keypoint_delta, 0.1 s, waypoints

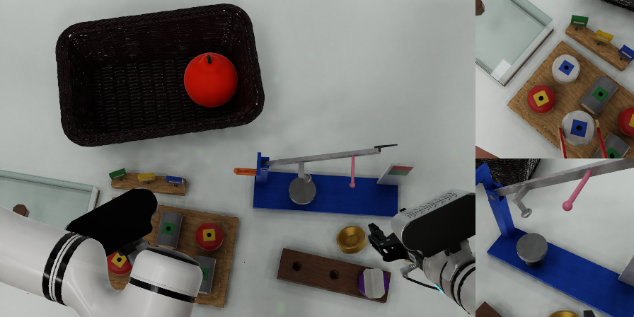R 214 938 190, -23 84 49, 90 0 43, 43. L -91 888 104, -8 98 15, 87 0 49, 43. Camera 1025, 0 96 29, 100 0 0

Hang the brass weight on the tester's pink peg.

R528496492512506500506506490 L500500500492500495508500504
